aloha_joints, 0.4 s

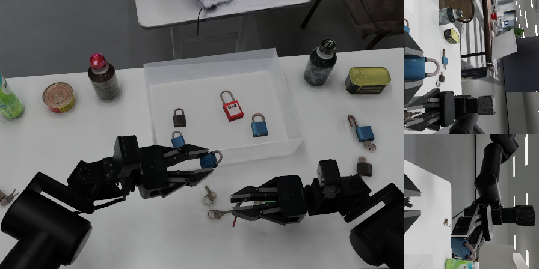R joints -19 -30 48 -64 -37 -29 64, 386 -43 133, 2 100 -4, 100 -2 0, 17. L joints -19 34 -39 -86 25 -5 -49, 453 20 192, 17 -97 -19, -98 -15 -11, 30. Camera 142 55 870, 48 -5 -88, -11 -99 0
[-0.339, 0.596, -0.674, -1.508, 0.441, -0.084, -0.853, 0.28, -0.330, -0.526, 0.846, -1.125, -0.643, -0.503, 1.112, 0.16]

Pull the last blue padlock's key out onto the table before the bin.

[-0.485, 0.634, -0.742, -1.605, 0.276, 0.282, -0.754, 0.17, -0.377, -0.808, 0.893, -1.510, -0.502, -0.133, 0.946, 0.03]
